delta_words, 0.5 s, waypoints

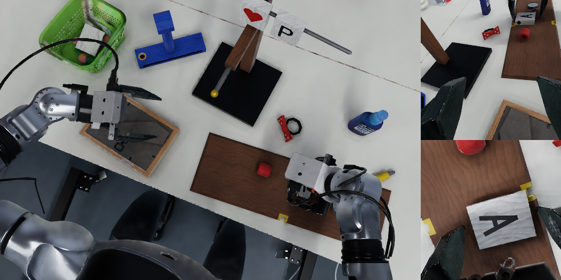R 191 808 70, -32 94 13, 39 0 92, 74. L -103 695 178, 93 37 -3, -10 16 -98, 63. Camera 833, 0 98 19, 100 0 0

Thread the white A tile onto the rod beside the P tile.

R left 1 down 5 away 2 tipright 1 close 29 L right 0 tipaway 0 open 1
